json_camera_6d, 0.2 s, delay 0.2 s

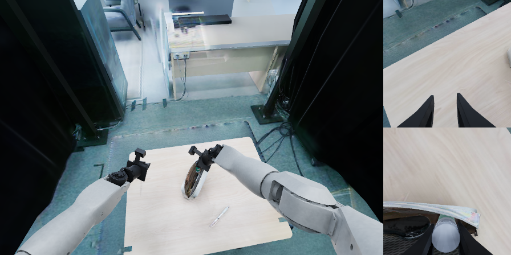R 39 201 1036, -44 39 81, 42 -71 56, 24. L -222 182 929, 30 -14 94, 92 32 -24, 24. Base. Camera 1036, 1 -62 -78
{"right": {"position": [0.039, 0.201, 1.036], "rotation": [-0.796, -0.587, -0.147, 0.420, -0.711, 0.564], "gripper": 0.024}, "left": {"position": [-0.222, 0.182, 0.929], "rotation": [0.268, -0.937, -0.224, 0.915, 0.320, -0.245], "gripper": 0.024}, "base": [0.000, 0.000, 0.000]}

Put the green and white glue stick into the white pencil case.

{"right": {"position": [0.037, 0.205, 1.039], "rotation": [-0.798, -0.585, -0.144, 0.417, -0.709, 0.569], "gripper": 0.018}, "left": {"position": [-0.222, 0.182, 0.929], "rotation": [0.268, -0.937, -0.224, 0.916, 0.320, -0.243], "gripper": 0.024}, "base": [0.000, 0.000, 0.000]}
